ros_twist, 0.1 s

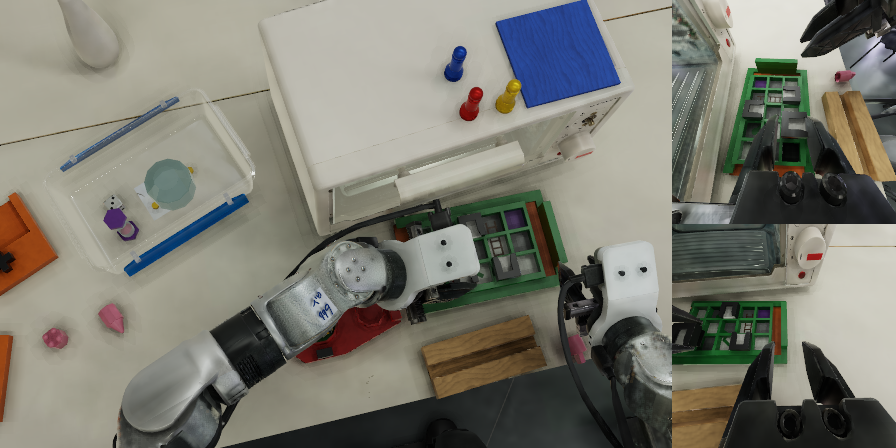R 241 -261 56, 78 0 -63, -1 -100 -1, 27. L 264 -147 52, -1 -79 -61, -100 1 0, 25. Camera 142 16 819, 25 -5 -97, -21 -98 0

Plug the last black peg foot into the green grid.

right_twist: {linear: {x: 0.000, y: 0.000, z: 0.000}, angular: {x: 0.00, y: 0.00, z: 0.00}}
right_gripper: {position: 0.026}
left_twist: {linear: {x: -0.001, y: 0.001, z: -0.017}, angular: {x: 0.00, y: 0.00, z: 0.00}}
left_gripper: {position: 0.000}
